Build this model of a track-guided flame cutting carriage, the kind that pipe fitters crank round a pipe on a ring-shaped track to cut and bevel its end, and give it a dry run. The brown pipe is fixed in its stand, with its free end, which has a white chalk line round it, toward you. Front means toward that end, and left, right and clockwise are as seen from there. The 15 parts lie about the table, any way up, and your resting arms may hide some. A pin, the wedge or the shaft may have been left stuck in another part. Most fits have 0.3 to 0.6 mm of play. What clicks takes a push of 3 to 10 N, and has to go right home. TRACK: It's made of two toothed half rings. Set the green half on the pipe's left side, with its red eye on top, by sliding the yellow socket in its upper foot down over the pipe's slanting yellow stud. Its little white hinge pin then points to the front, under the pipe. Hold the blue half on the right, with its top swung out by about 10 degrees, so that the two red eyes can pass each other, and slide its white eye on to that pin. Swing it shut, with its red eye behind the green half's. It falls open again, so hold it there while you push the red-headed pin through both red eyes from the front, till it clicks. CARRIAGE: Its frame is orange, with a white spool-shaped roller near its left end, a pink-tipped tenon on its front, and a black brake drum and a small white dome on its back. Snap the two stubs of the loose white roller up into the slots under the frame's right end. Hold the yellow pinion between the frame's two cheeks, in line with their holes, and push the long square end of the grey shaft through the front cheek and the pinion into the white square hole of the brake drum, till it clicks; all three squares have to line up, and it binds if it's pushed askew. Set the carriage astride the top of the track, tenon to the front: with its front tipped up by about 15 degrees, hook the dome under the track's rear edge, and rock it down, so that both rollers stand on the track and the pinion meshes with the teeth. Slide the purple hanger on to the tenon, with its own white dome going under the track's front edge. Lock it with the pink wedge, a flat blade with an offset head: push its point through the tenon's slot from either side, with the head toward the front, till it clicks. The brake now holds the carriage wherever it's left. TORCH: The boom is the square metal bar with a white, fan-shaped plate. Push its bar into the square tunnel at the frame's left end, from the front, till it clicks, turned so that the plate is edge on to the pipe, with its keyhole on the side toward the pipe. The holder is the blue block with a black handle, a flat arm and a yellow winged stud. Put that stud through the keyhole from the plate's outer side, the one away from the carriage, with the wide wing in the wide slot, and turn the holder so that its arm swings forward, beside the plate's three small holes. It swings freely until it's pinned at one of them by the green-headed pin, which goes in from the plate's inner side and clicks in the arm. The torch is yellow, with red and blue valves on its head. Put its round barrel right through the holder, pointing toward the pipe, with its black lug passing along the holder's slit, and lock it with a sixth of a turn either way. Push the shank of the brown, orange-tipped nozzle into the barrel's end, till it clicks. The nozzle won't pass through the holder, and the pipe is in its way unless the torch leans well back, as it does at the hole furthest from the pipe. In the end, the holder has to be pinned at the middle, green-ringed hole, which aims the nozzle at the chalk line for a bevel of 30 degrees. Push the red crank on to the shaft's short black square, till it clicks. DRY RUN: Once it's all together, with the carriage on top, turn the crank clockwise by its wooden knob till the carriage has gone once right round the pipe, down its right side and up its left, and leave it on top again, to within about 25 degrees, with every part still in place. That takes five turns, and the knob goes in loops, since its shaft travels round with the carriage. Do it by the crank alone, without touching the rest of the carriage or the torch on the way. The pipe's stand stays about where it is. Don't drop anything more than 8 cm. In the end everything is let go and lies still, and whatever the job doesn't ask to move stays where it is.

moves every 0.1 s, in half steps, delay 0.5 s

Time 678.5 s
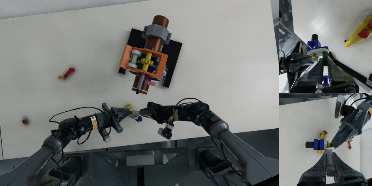C588 R499651232413550495454424546012 L488655234584552517448565556011

R497496500 L493486501500506503500
L496490501
L500496500
R501504501
R501504501
